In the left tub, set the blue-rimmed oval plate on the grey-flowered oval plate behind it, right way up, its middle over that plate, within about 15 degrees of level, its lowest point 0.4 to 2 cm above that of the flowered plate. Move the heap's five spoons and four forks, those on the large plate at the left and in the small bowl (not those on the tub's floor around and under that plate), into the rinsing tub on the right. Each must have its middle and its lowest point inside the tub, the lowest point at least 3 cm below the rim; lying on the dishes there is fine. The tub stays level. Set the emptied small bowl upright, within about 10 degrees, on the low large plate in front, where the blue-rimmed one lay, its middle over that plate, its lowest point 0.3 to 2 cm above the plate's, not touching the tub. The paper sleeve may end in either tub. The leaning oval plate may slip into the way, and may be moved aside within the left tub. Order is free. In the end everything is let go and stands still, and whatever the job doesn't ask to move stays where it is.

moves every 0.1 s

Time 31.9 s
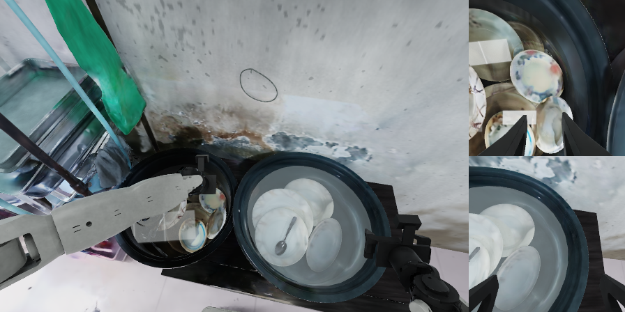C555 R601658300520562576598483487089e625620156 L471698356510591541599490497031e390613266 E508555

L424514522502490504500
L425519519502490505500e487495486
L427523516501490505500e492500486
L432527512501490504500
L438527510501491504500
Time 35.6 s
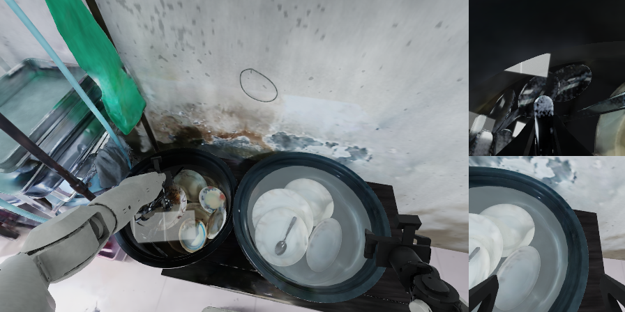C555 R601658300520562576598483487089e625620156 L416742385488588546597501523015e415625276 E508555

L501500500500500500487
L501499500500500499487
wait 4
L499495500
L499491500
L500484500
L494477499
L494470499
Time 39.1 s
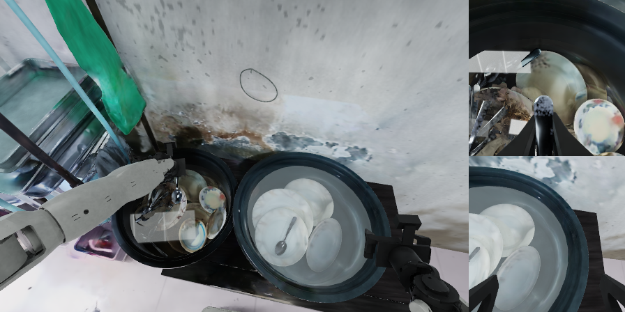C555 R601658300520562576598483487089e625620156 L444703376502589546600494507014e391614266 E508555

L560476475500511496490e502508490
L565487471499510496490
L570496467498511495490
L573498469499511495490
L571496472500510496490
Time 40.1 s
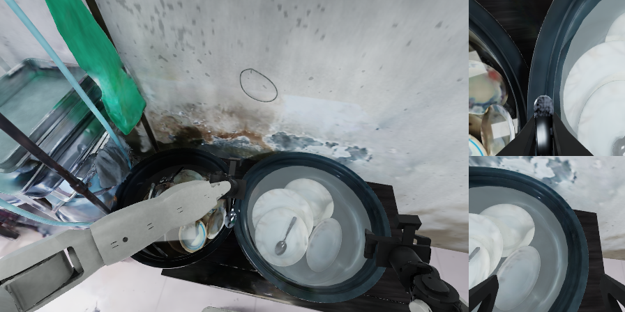C555 R601658300520562576598483487089e626620156 L507697349529588539595480474014e407628263 E508555

L570502475500511495490
L570509477500511495490
L563526482500512495490e541517503
L557538485500512495490e542516502
L541547491499509496490
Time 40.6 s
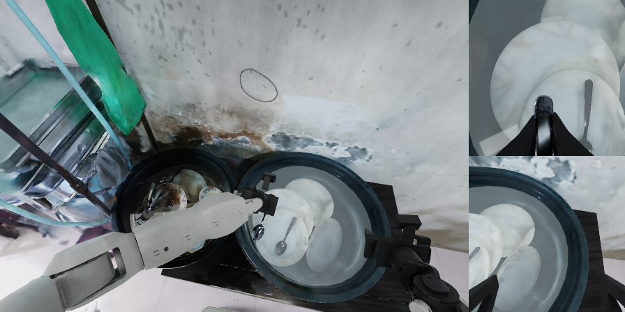C555 R601658300520562576598483487089e626620156 L536709339543585531586473456014e424636265 E508555

L531549493499508497490
L521539501500506498490
L517530505501505498490
L513518506501503498490
L512510504501502499490
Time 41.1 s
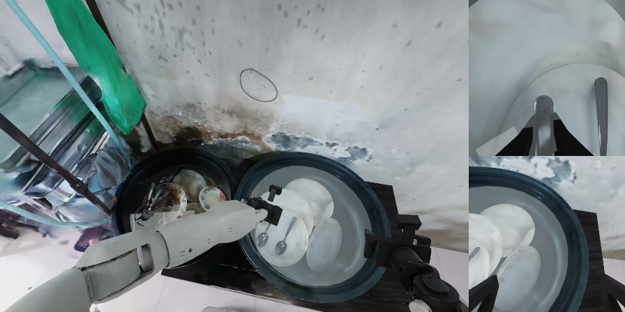C555 R601658300520562576598483487089e626620156 L543728339547584526581470449014e435638267 E508555

L509503499
L507499499
L504498500
L504497500
L504497500
L504497500
L504498500
L503498500
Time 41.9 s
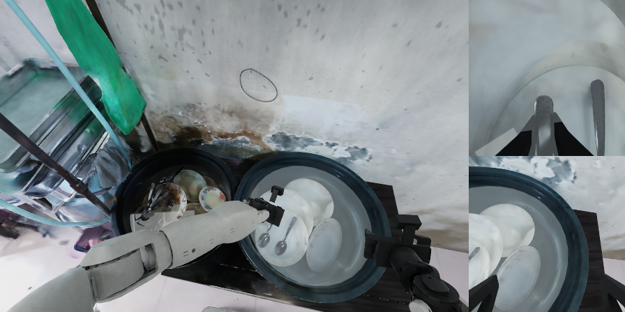C555 R601658300520562576598483487089e626620156 L545728338548584526580470448014e437638268 E508555

L502498500
hold
L500499500500500500519
L500499500500500500519
L500499500500500500516
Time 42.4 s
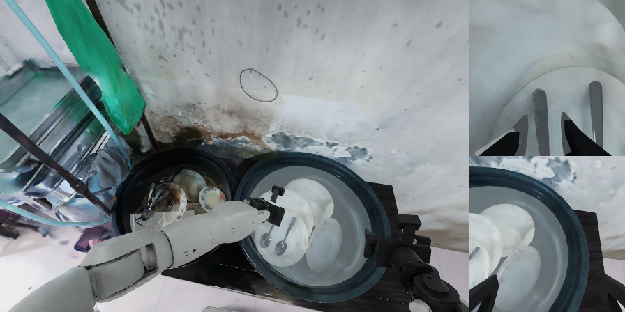C555 R601658300520562576598483487089e626620156 L545728338548584526580470448031e437638268 E508555

hold
hold
hold
hold
hold
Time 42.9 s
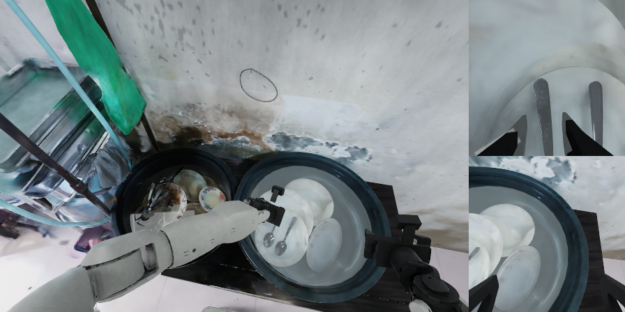C555 R601658300520562576598483487089e626620156 L545728338548584526580470448032e436638268 E508555

hold
L497491500
L495483500499500501500
L491466500498499503500
L484455503497497505500
L473443503496497506500
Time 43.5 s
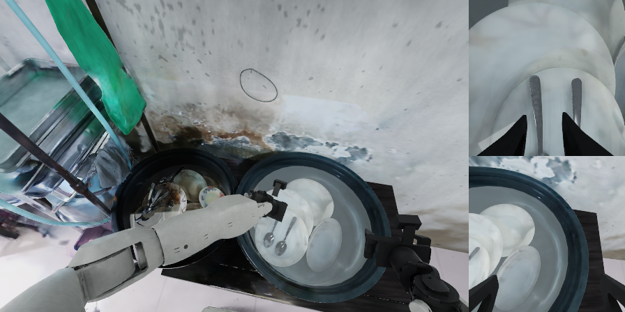C555 R601658300520562576598483487089e626620156 L543713338544586524582472450032e430636268 E508555

L465440500494497507500
L447455495494497507500
L433474492494498508500
L419496488494497509500e441472495
L416506488494497509500e439467495
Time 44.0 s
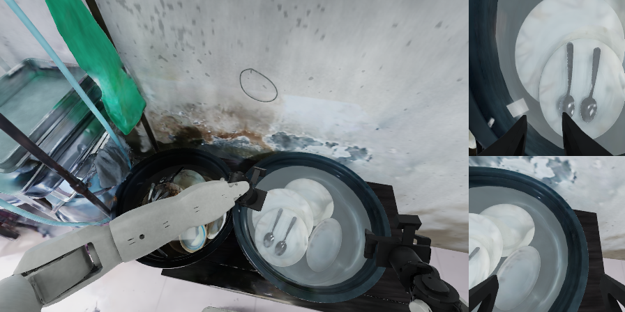C555 R601658300520562576598483487089e626620156 L517697335533593516587477456032e411629266 E508555

L413504491495497509500e440463494
L409500495495496509500e441460492
L406500496495496509500e443457491
L404502493495496509500e446455489
L404508490494497510500e451457487
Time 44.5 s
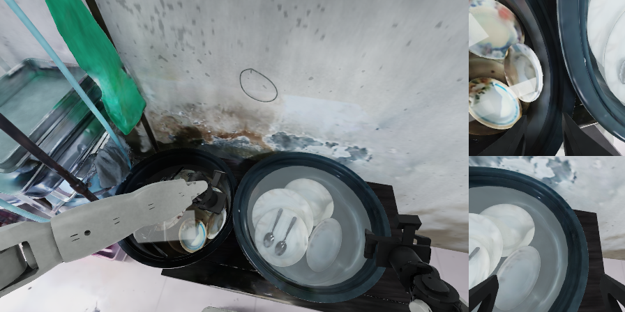C555 R601658300520562576598483487089e625620156 L482698332522597511591484462032e389613263 E508555

L405512490494497510500e457459486
L409519492494496509500e466465488
L415522496495496509500
L424523498496497509500
L432525495495497507500
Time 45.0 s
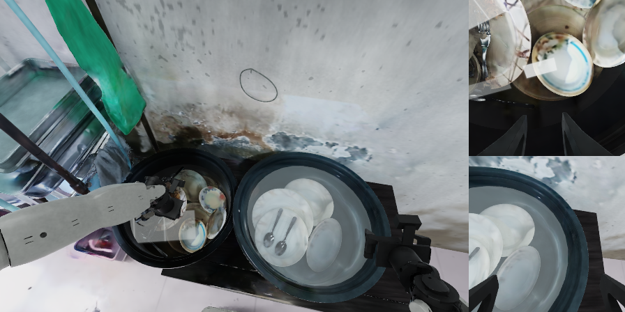C555 R601658300520562576598483487089e625620156 L442708329508600502595493468032e375600258 E508555

L438525493495497506500
L439526492495497507500
L449529493496498506500e499494504
L460533495497498505500e504499508
L477532501499499503500
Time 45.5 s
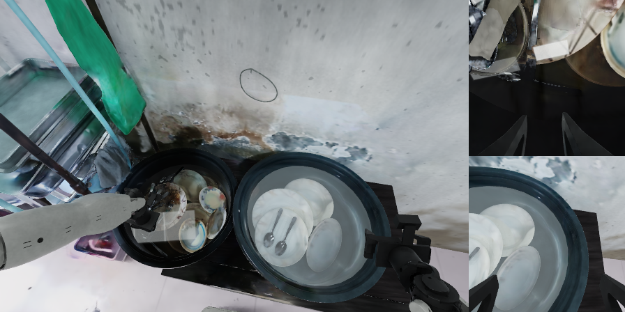C555 R601658300520562576598483487089e625620156 L417725323499600494596500472032e375599258 E508555

L492530507
L503529502
L505528497
L502522496
L500518497e509504509
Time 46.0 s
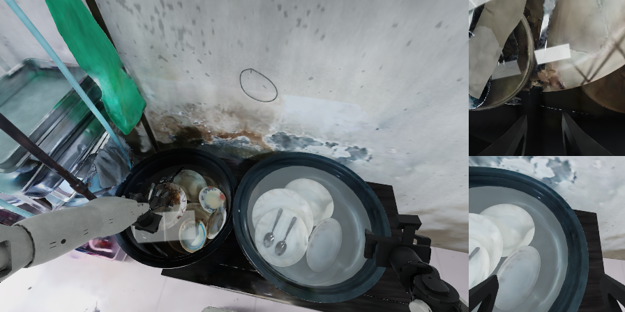C555 R601658300520562576598483487089e625620156 L417738324499600495596500471032e381606260 E508555

L500511498e505499510
L500504504
L502498510
L502498506
hold
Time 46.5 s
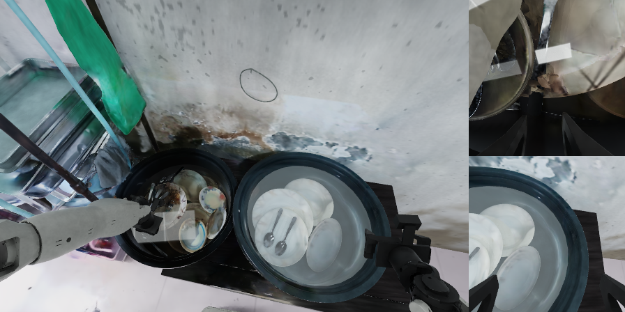C555 R601658300520562576598483487089e625620156 L417740324498600495596500471032e382606263 E508555

hold
hold
L498501499503503504496
L497504498506506508500
L496508496509510512500
L497512492510512515500
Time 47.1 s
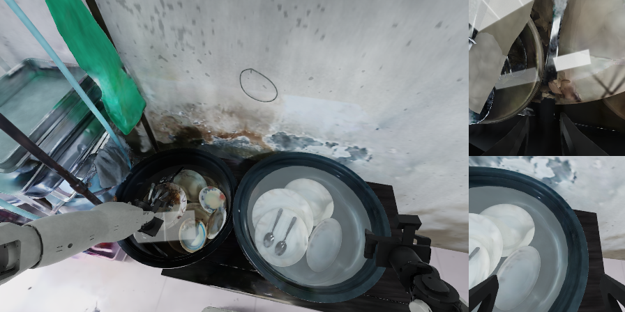C555 R601658300520562576598483487089e625620156 L414742326485599507592517463028e382607262 E508555

L499514491506508509500
L502515493
L499510499
L496504504
L499501502
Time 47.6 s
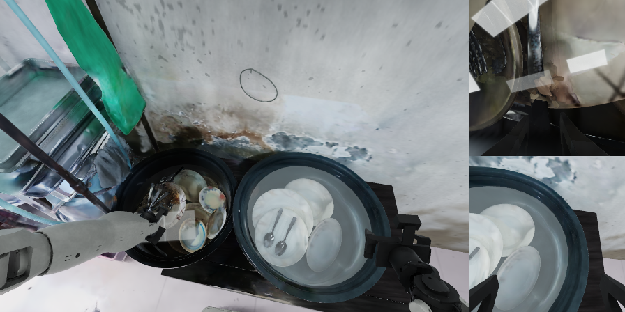C555 R601658300520562576598483487089e625620156 L413748323480597510589522460028e385610261 E508555

hold
L501499501
hold
L500498501
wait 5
L499499500500500500472
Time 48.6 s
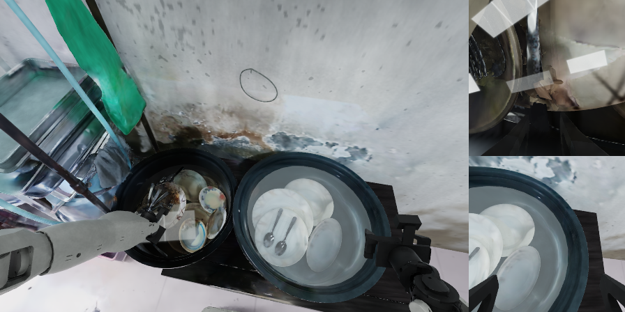C555 R601658300520562576598483487089e625620156 L414748323480597511589522459021e385611261 E508555

L499499500500500500472
L500499501500500500487
L500499500500500500487
L500499500500500500487
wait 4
L501496499
L502492499
L505484498
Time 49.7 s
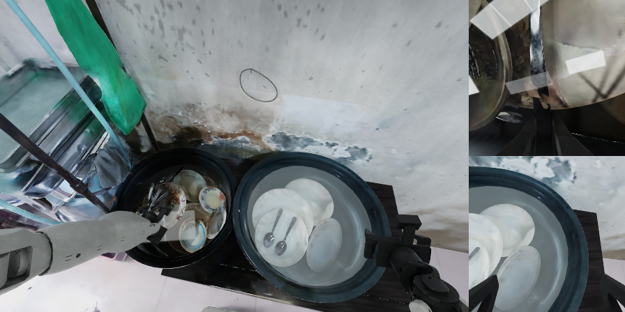C555 R601658300520562576598483487089e625620156 L416747323481598511589521459014e385610261 E508555

L502478499
L502470501
L502466502
L502471501
L500478501
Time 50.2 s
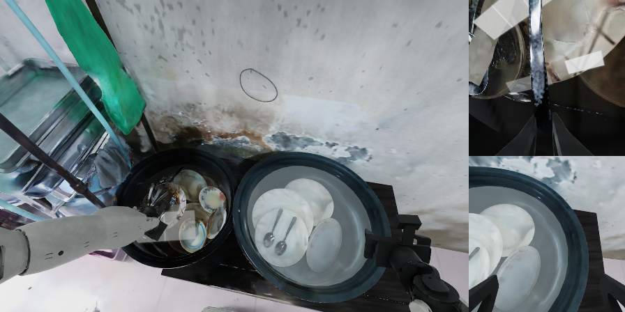C555 R601658300520562576598483487089e625620156 L419734323481598511589522459014e379604260 E508555

L499489499
L498495499
L499498500
hold
L499498500
L499498500
L499498500
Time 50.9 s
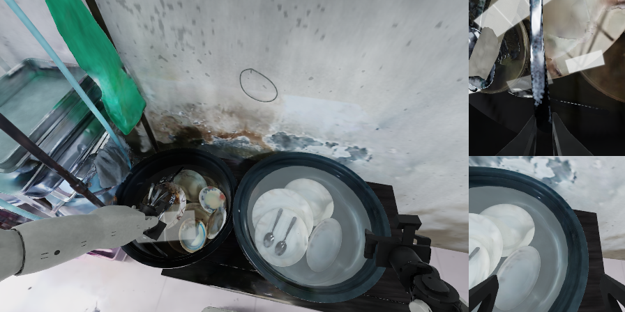C555 R601658300520562576598483487089e625620156 L418732323481598511589522459014e377602259 E508555

L499499500
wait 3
L505492499499500499490
L510485499
L520472499499500497490
L527462499499500495490
L537452497498500494490
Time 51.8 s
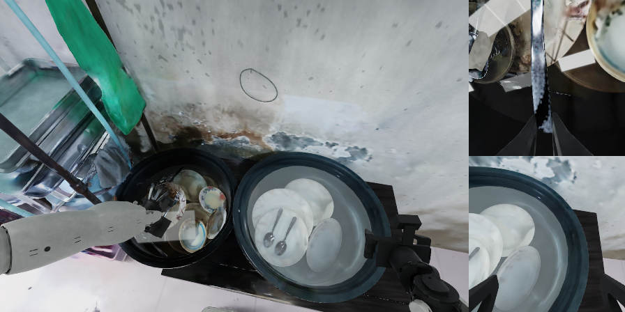C555 R601658300520562576598483487089e625620156 L428721321486599508590516459014e375599259 E508555

L542446496498500494490
L553450495497500492490
L559457493497501492490e503491514
L564470491497501492490e511500520
L573475493498501492490
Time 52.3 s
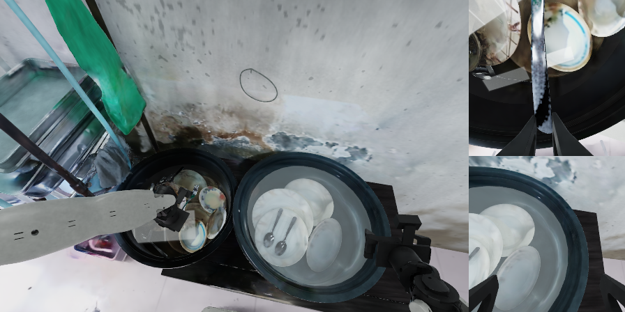C555 R601658300520562576598483487089e625620156 L452700318496600502591504460014e375595264 E508555

L581483493498501491490
L583492490497501491490
L581496488497501492490e536519531
L580496488497501492490e539516533
L580492494498501493490
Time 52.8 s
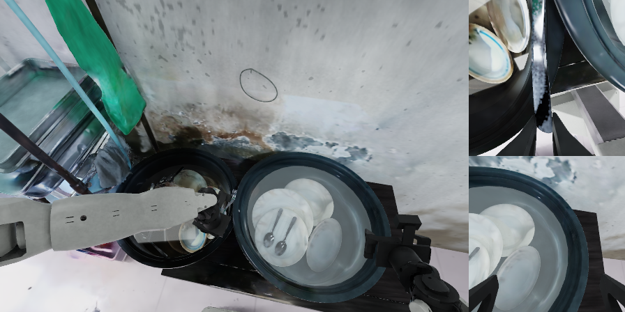C555 R601658300520562576598483487089e625620156 L485698311508600496591491460014e388603274 E508555

L582490497499501492490
L581499491498501491490
L577509487496501492490e550517525
L569526487495500492490e551518520
L565536492497501491490
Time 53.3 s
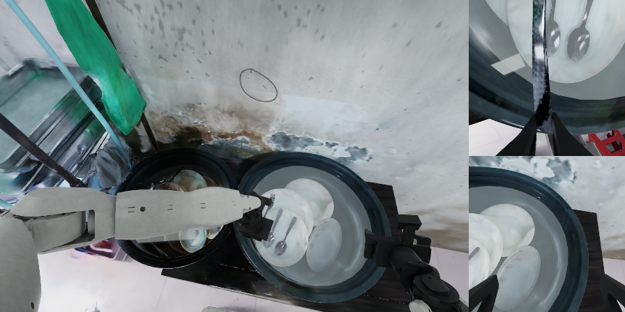C555 R601658300520562576598483487089e626620156 L524702309522597491589476461014e412615286 E508555

L550544498498500492490
L535551492497500494490
L523547490497500496490
L516540492498501498490
L513526495499500498490
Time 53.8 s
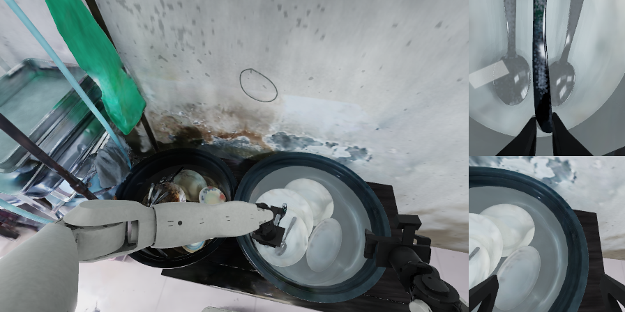C555 R601658300520562576598483487089e626620156 L536724308530595488587467462014e427624284 E508555

L512516498e514510493
L509506497
L506502496
L503500496
L502500497
L502500497
L502500498
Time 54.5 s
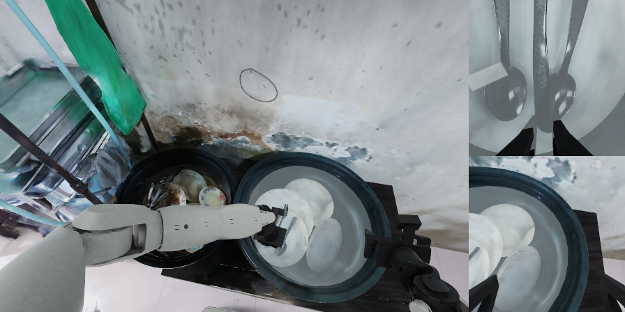C555 R601658300520562576598483487089e626620156 L539727308532594488587466463014e430627282 E508555

L502499498
L502499499
hold
hold
L500499500499501499517
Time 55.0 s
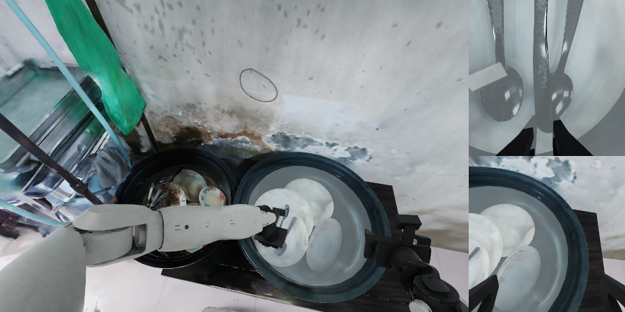C555 R601658300520562576598483487089e626620156 L540726308532594488586466463015e430627282 E508555

L500499500499501500517
L499499501500500501514
hold
hold
hold
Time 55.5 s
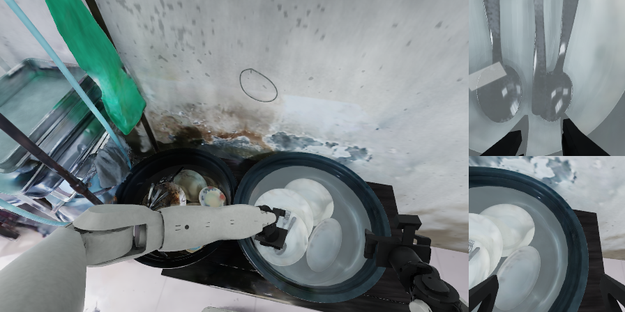C555 R601658300520562576598483487089e626620156 L539726308532594487586466462029e430627282 E508555

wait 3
L498491500
L496483500501499500500
L492467501503499500500
L484457506504498502500
L473446512505497503500
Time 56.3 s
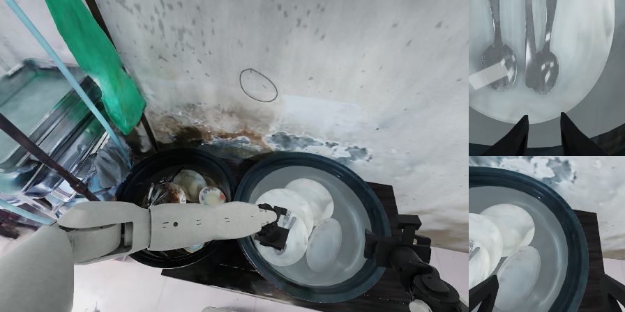C555 R601658300520562576598483487089e626620156 L537713306530595490587468461029e423623283 E508555

L466440515506496503500
L450454521507496502500
L437471526507496503500
L425490531507496504500
L423498530505497504500
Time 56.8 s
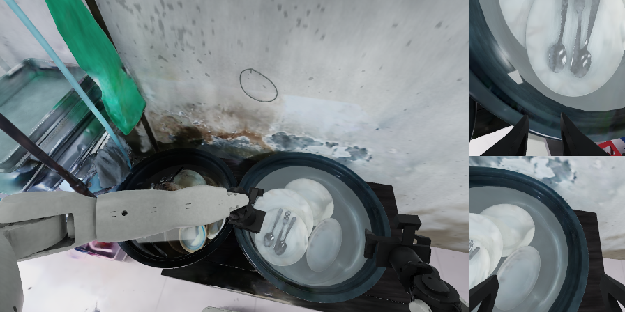C555 R601658300520562576598483487089e626620156 L513697316527596502590476463029e401610281 E508555

L424501530505496504500
L426501530506496504500
L428500529506497504500
L428500529505497504500
L427501529505497504500
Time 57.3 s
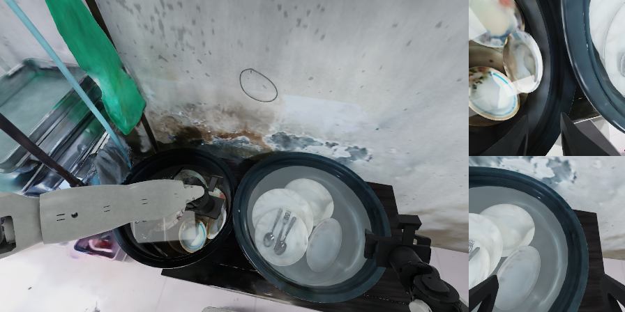C555 R601658300520562576598483487089e625620156 L480698330523597512592483465029e384598274 E508555

L426503529506496504500
L425506526505496504500
L426509524505496504500
L426514522505496504500e483489479
L427516519505497504500e486493480
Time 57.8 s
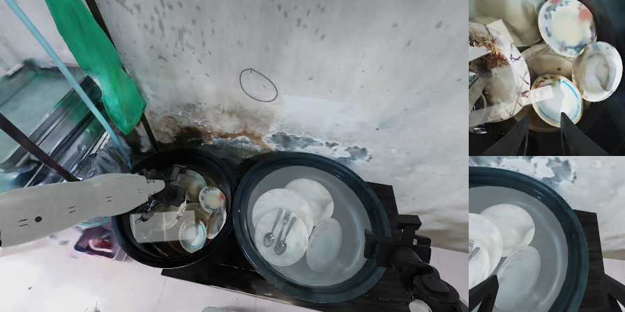C555 R601658300520562576598483487089e625620156 L447701344517596523594491468029e374590266 E508555

L429521512504497504500
L432522510504497504500
L437520513504497503500
L441517515504497503500
L453522515503497503500
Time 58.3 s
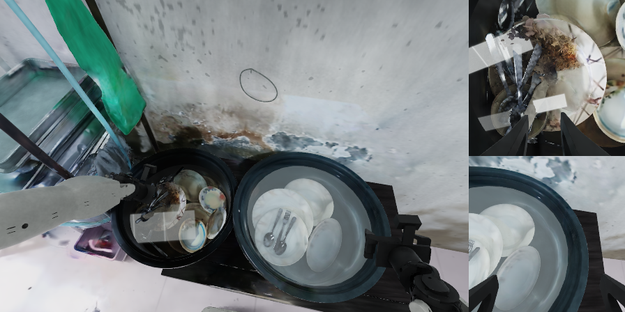C555 R601658300520562576598483487089e625620156 L417711351512594531596497472029e372590262 E508555

L464529514503498502500
L483534512e517525505
L501536509e522529508
L509534505
L508528505
